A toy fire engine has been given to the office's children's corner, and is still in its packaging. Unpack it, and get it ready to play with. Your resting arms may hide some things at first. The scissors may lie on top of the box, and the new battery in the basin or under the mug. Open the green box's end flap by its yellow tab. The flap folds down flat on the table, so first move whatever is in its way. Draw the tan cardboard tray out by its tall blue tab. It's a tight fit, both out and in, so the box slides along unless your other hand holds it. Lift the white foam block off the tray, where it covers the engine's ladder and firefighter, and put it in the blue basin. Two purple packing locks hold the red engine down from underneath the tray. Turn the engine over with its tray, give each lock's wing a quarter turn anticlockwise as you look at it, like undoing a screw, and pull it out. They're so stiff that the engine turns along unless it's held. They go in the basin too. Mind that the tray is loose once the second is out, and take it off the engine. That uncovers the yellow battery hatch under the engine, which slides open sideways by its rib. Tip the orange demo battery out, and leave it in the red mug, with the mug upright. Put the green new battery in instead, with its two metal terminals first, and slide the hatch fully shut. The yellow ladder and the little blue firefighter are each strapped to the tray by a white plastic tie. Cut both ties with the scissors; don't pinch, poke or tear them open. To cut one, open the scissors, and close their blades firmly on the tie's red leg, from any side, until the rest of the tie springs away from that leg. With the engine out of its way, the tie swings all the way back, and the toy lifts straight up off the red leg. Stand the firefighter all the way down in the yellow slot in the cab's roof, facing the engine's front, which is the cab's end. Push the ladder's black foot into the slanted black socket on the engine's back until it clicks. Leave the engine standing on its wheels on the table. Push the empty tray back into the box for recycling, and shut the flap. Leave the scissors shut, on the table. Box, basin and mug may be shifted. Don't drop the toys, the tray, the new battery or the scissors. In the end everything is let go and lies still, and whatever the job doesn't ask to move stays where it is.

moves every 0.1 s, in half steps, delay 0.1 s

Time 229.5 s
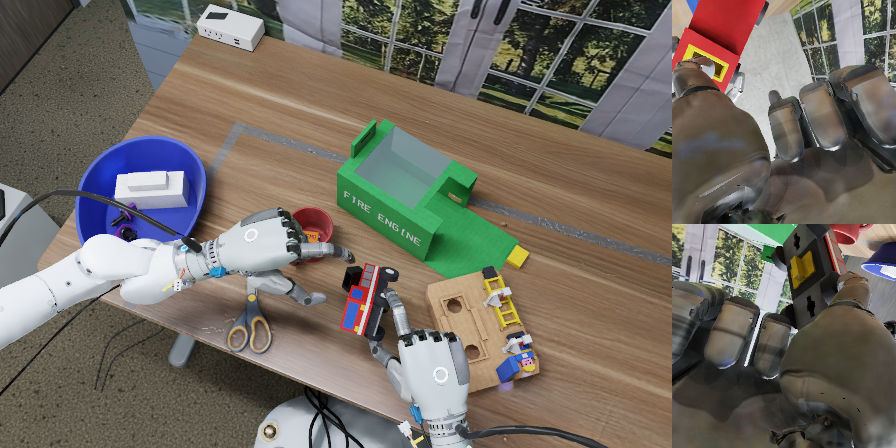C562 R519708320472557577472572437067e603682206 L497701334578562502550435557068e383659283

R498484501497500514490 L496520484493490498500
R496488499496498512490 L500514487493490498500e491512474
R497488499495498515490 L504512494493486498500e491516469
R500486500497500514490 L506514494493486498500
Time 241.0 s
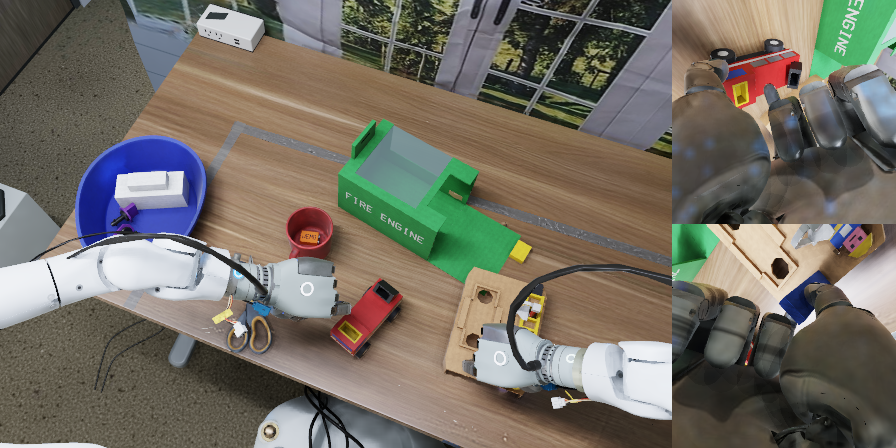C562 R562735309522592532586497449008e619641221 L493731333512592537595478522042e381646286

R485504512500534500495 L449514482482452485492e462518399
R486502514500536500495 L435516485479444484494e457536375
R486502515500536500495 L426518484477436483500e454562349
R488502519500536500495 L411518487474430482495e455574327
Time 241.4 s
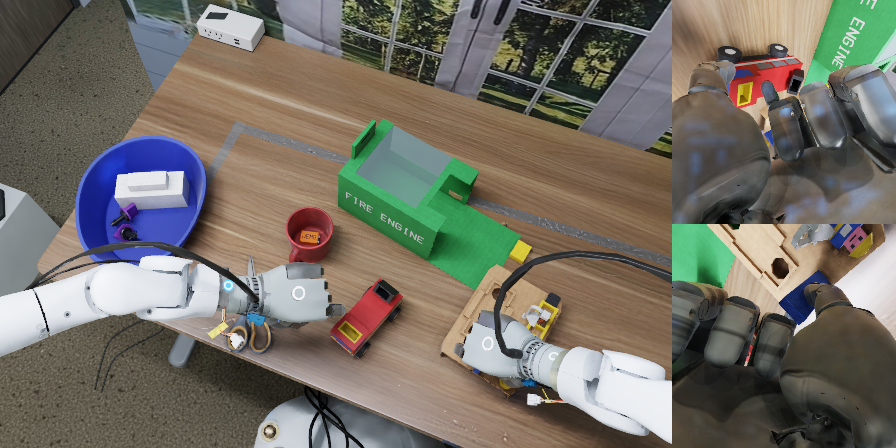C562 R560735313531592526570497428008e619643219 L491732330513593534589474538030e378652273

R488502521500536500495 L393522492472426482500e460568317
R490500525500536500495 L385526493473430484500e467550325
R490500527499536503495 L398526488476440487500e481528354
R494500530501536502495 L432520482481456488500
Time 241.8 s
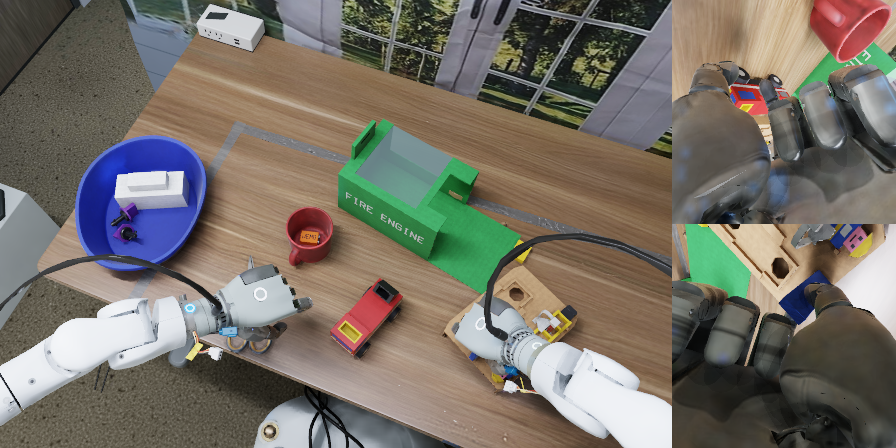C562 R560735319536592516547496412008e618646221 L474737329510597523562476575025e373662250

R497500533500536500495 L457510481485464486500
R500500534500536500495 L458514483485464486500
R500498536500536500495 L458514483485466486500
R505500538500536500495e482540538 L460516483485466486500
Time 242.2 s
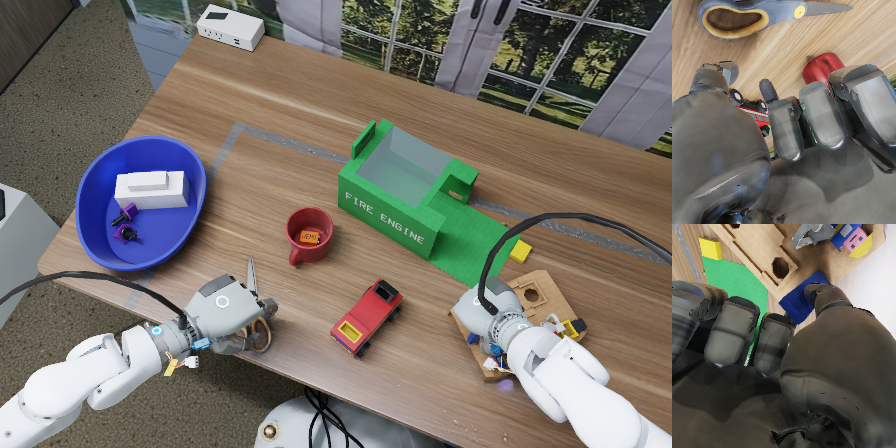C562 R560735326540592505522496402008e616652229 L464741326514598515539480590025e374665233

R509500542501536502495e478540540 L460518484485464486500
R515500541501534502495 L467520484487466488500
R517500534500530500495 L475520483488472490500
R514500527502524499495 L483516487490478491500
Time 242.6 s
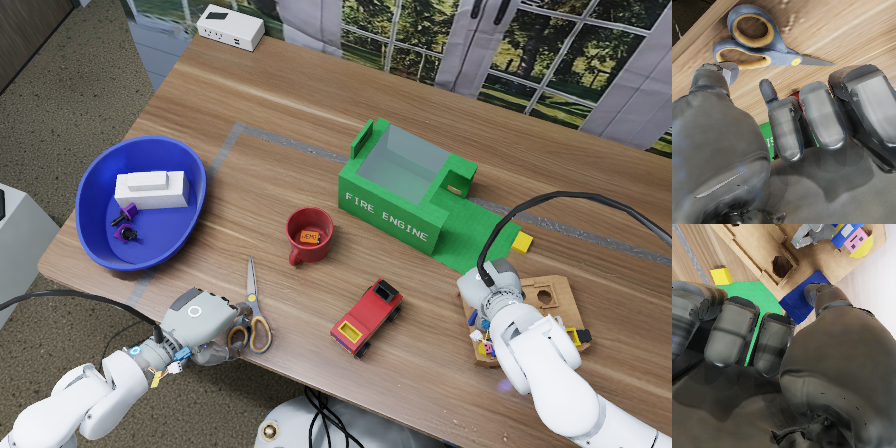C562 R563735334539592496498496400008e612657236 L457745324519598510515487598025e376666222

R509502520502516499495 L488514491493482492500
R507504513500510500495 L495512493495486493500
R505504509500508500495 L498510494495490493500
R505506507500508500495 L497508497496490495500
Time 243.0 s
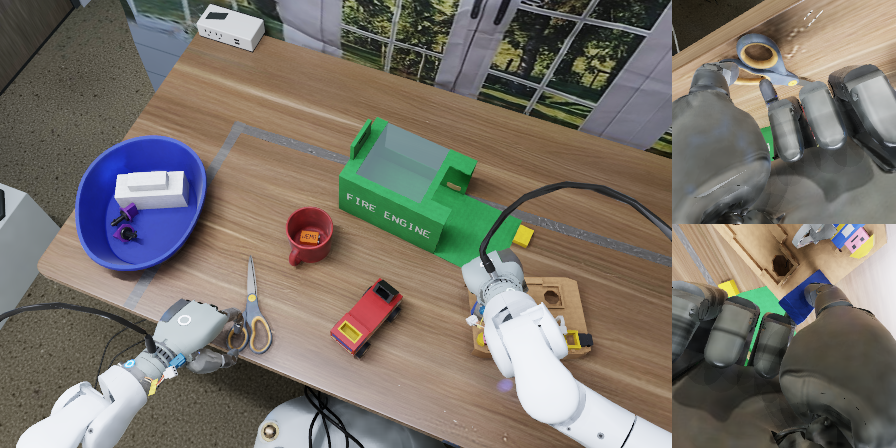C562 R564735338539592493489497401008e610660241 L455748322522597508505491599025e379668217

R504506505498508501495 L494510500496488495500
R506506504498506501495 L494510500496488495500
R505506502497506499495 L496508499498492494500
R504506499
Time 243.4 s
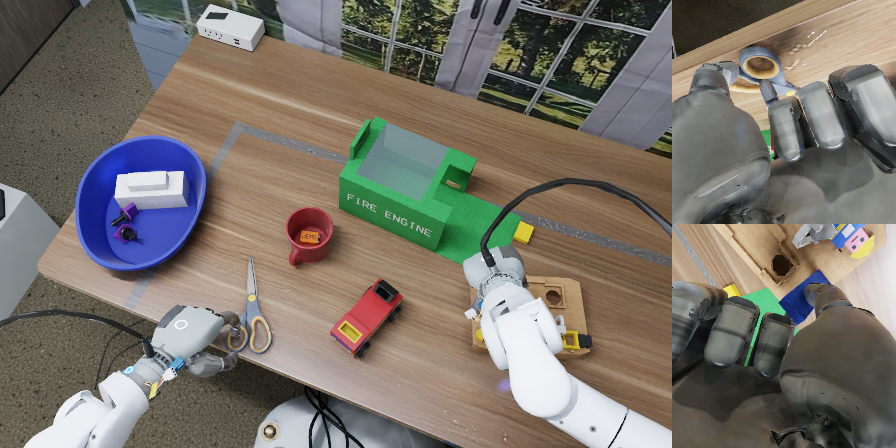C562 R564735339538592492485497401008e608661242 L453751322524597507498494600025e380669215

R503506497
R503506497 L503496503
R503506497 L503496503
R502506495
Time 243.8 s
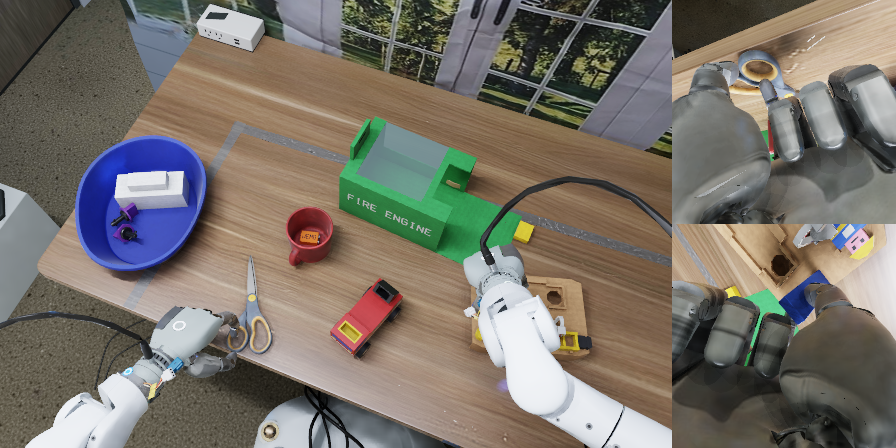C562 R564735340539592491485497401008e608661243 L453751322524597507498494600025e380669215

R502504495
R502504495
R502506495
R502506495
R502504495
R502504495
R502504495
R502506495
R502506495500500500519
R502504495500500500519
R501504496498500501511
hold
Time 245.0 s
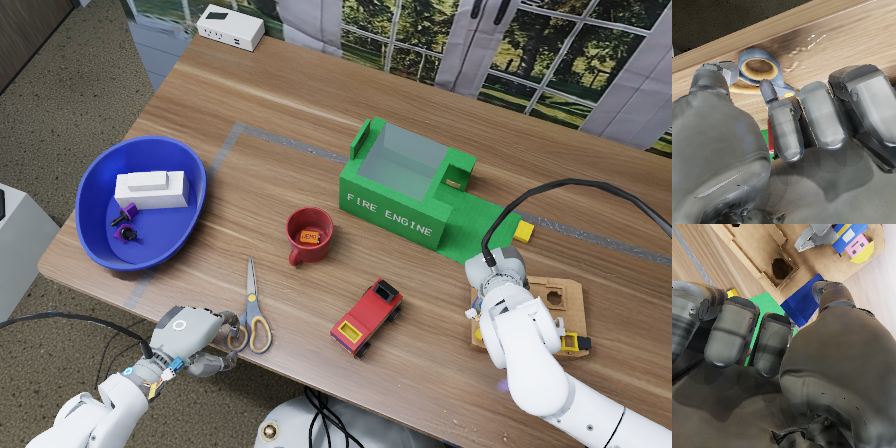C562 R565736339538592490484496401021e608661243 L453751322525597507497494600025e380669215

hold
hold
hold
R486472503
R474444505
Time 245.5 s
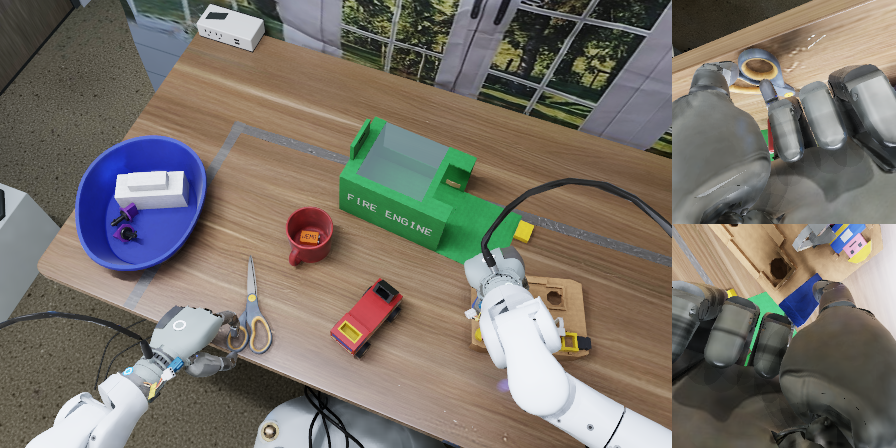C562 R564735338538592489484495401021e608661243 L453751322525597507497494600025e380669215

R451442505505498509500
R436458500507498514500
R442478491505498515500
R436492487505496515500
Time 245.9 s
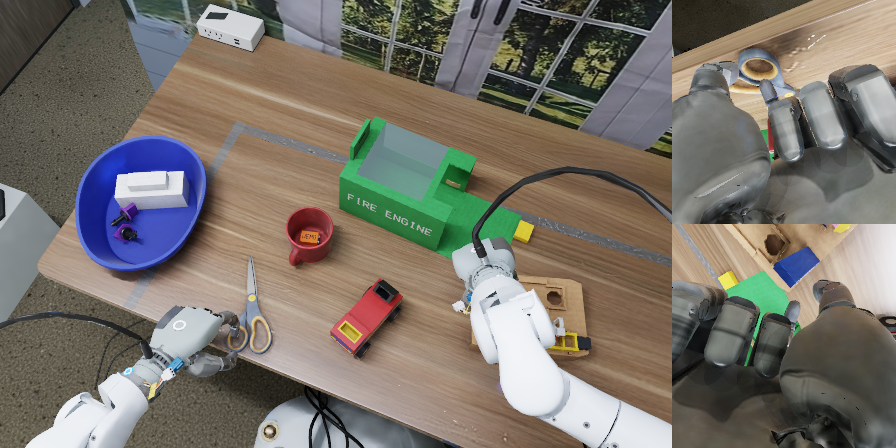C562 R554726339532595493485497401021e607660245 L453751322525597507497494600025e380669215

R431500485505498515500
R441502485502498512500
R441506485502496512500
R436508487503496514500
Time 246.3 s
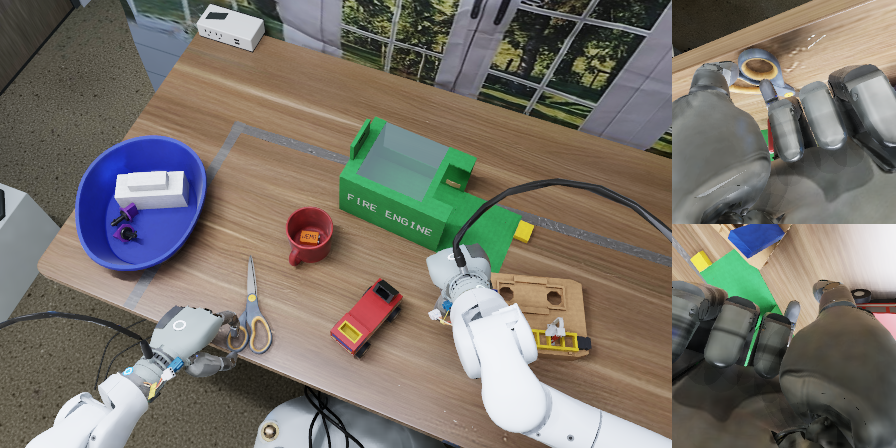C562 R543726336523597496487499401021e605664246 L453751322525597507497494600025e380669215

R448508487501498510500
R451508488503498508500
R441512485503498509500
R429518479502496512500
